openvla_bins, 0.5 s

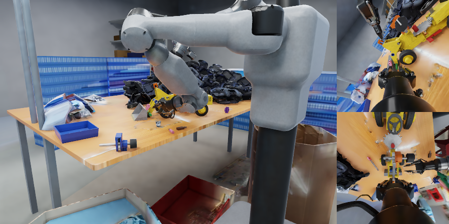R -48 -149 1162, -52 85 7, 24 23 -94, 9. L -69 -11 1105, -59 14 79, 63 69 35, 29. Camera 295, 0 -97 -23

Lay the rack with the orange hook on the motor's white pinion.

130 133 130 128 128 128 0 128 128 128 128 128 128 85
